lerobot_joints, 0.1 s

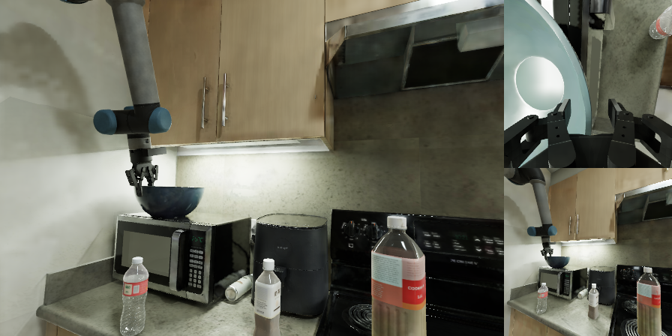R joints -173 -26 91 -170 -92 97, 679 214 391, 24 0 -97, -97 0 -24, 45. Camera -27 -488 412, 93 37 8, 36 -93 3
{"j1.pos": -172.7, "j2.pos": -25.7, "j3.pos": 91.2, "j4.pos": -169.7, "j5.pos": -91.7, "j6.pos": 97.2, "grip.pos": 53}

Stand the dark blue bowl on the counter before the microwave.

{"j1.pos": -172.8, "j2.pos": -25.7, "j3.pos": 91.2, "j4.pos": -169.6, "j5.pos": -91.7, "j6.pos": 97.1, "grip.pos": 48}
